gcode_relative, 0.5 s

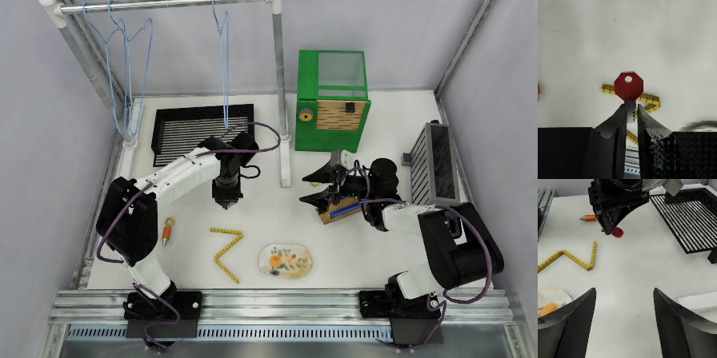R 265 -73 170, 17 99 -1, 99 -17 -1, 55. L 264 146 95, 20 16 -97, 6 -99 -15, 11. Camera -174 -13 980, 50 4 -87, 0 -100 -4

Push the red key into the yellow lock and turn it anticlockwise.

T1 G91 G1 X-0.9 Y0.1 Z-0.2 A0.0 B0.0 C0.3 S55.9
T2 G91 G1 X1.0 Y-28.7 Z19.4 A-3.7 B-0.3 C-19.8 S0.0
